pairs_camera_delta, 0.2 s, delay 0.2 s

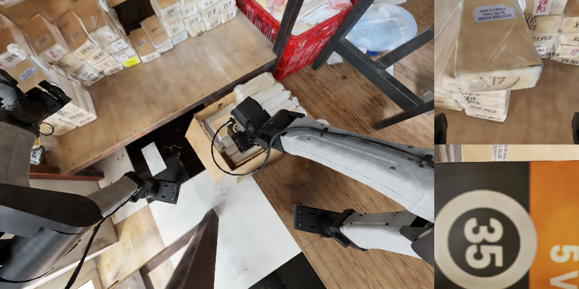R 107 -31 545, -9 0 100, 84 -54 7, 71. L -542 -142 441, -50 -52 69, 77 -63 9, 97. Camera 777, -9 -27 -96

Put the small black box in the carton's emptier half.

R: position x=+0 y=-1 z=-3 rotation rx=+0.3 ry=-0.4 rz=+0.0 grip=-40 | L: position x=-4 y=+3 z=-5 rotation rx=+1.0 ry=-1.8 rz=+0.1 grip=+1
